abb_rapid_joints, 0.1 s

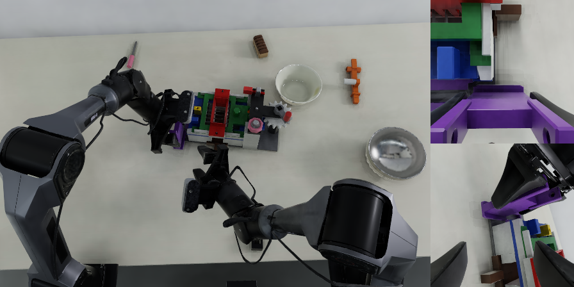R joints 70 113 -40 47 -46 -75, 259 45 87, 75 47 -45, 61 -24 76, 60. L joints -17 116 -75 -27 52 97, 347 107 62, -5 -34 -94, -99 16 0, 56. Camera -17 -1 830, 40 1 -92, -2 -100 -2
T_ROB_R: MoveAbsJ [70.4,112.7,-39.6,47.0,-45.8,-74.7], vmax, fine, tool0;
T_ROB_R: g_MoveTo 60.0;
T_ROB_L: MoveAbsJ [-17.2,115.7,-75.1,-26.9,51.7,97.2], vmax, fine, tool0;
T_ROB_L: g_MoveTo 55.9;

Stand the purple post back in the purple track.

T_ROB_R: g_MoveTo 60.3;
T_ROB_L: MoveAbsJ [-17.1,115.8,-74.8,-27.1,51.3,97.4], vmax, fine, tool0;
T_ROB_L: g_MoveTo 14.3;
